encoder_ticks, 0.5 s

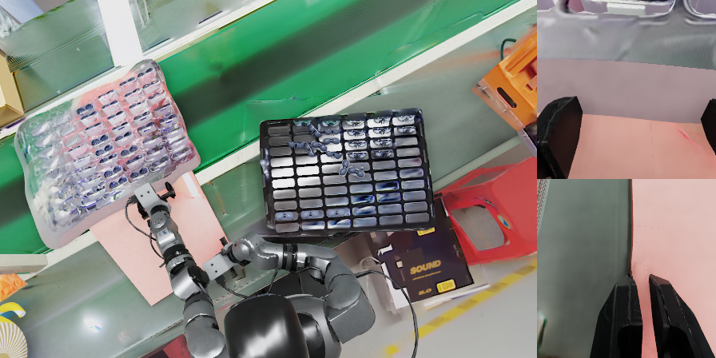R joints -39 -2 56 4 -15 37 47, 178 135 32, -6 68 -73, 96 23 14, 9. L joints -55 16 33 67 15 15 -2, 442 251 11, 79 16 -60, 20 -98 -1, 79. Camera 146 -50 1084, 20 -3 -98, -32 -95 -4
1606,2023,2685,2094,1876,2470,2587,9,1422,2234,2419,2805,2213,2219,2020,79

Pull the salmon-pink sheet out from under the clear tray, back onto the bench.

1624,2019,2687,2083,1869,2469,2587,0,1589,2171,2397,2355,2219,2479,1943,74
